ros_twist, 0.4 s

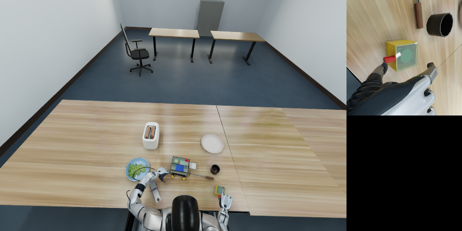R 181 -308 93, 54 -19 -82, 77 -29 57, 67, tips 13 59 138, 15 144 132, -5 80 89, -20 82 88, -33 86 82. L 284 98 50, -29 -36 -89, 78 -63 0, 68, tips -11 60 136, -14 146 129, 7 81 87, 20 83 85, 34 87 79. Camera -50 65 1147, 68 1 -74, 6 -100 3

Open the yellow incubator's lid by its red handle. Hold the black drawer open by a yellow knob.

right_twist: {linear: {x: -0.003, y: -0.002, z: -0.013}, angular: {x: -0.02, y: -0.01, z: -0.03}}
right_gripper: {position: 0.070}
right_thumb: {thumb_x: 0.000, thumb_y: 0.000, thumb_z: 0.000}
right_index: {index_x: 0.000, index_y: 0.000, index_z: 0.000}
right_middle: {middle_x: 0.000, middle_y: 0.000, middle_z: 0.000}
right_ring: {ring_x: 0.000, ring_y: 0.000, ring_z: 0.000}
right_little: {little_x: 0.000, little_y: 0.000, little_z: 0.000}
left_twist: {linear: {x: 0.002, y: -0.002, z: -0.011}, angular: {x: 0.00, y: 0.01, z: 0.00}}
left_gripper: {position: 0.072}
left_thumb: {thumb_x: 0.000, thumb_y: 0.000, thumb_z: 0.000}
left_index: {index_x: 0.000, index_y: 0.000, index_z: 0.000}
left_middle: {middle_x: 0.000, middle_y: 0.000, middle_z: 0.000}
left_ring: {ring_x: 0.000, ring_y: 0.000, ring_z: 0.000}
left_little: {little_x: 0.000, little_y: 0.000, little_z: 0.000}
